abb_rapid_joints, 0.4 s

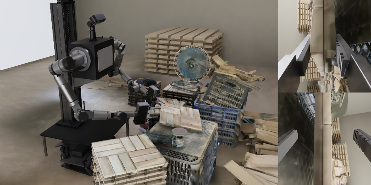R joints 115 -96 -138 -57 -2 -4 -64, 434 114 84, 70 70 -13, 21 -3 98, 68. L joints -62 -64 116 -106 -2 -9 79, 429 270 86, 82 -54 -20, -21 4 -98, 23. Camera 943 -1676 918, -32 88 -34, 94 34 0
T_ROB_R: MoveAbsJ [114.8,-95.7,-138.0,-57.1,-1.8,-4.3,-63.6], vmax, fine, tool0;
T_ROB_R: g_MoveTo 67.8;
T_ROB_L: MoveAbsJ [-61.9,-63.8,116.2,-106.4,-2.2,-9.3,78.8], vmax, fine, tool0;
T_ROB_L: g_MoveTo 22.9;

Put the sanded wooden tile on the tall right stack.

T_ROB_R: MoveAbsJ [117.1,-97.5,-137.9,-53.2,-1.9,-5.5,-63.0], vmax, fine, tool0;
T_ROB_R: g_MoveTo 66.4;
T_ROB_L: g_MoveTo 0.0;
